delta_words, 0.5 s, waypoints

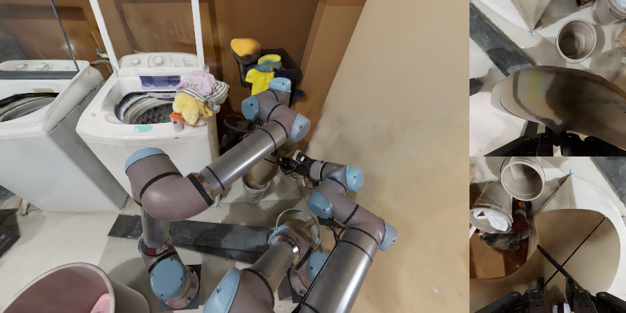R 220 607 537, -53 49 69, -80 0 -61, 29. L 186 582 568, 9 99 -11, 79 0 61, 10. Camera 1420, 1 73 68, 100 -1 0

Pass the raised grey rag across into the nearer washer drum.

R right 90 down 96 away 10 tipnear 22 cw 6 tipright 14 open 1 L left 130 up 92 near 44 tipaway 9 cw 3 tipright 3 close 10
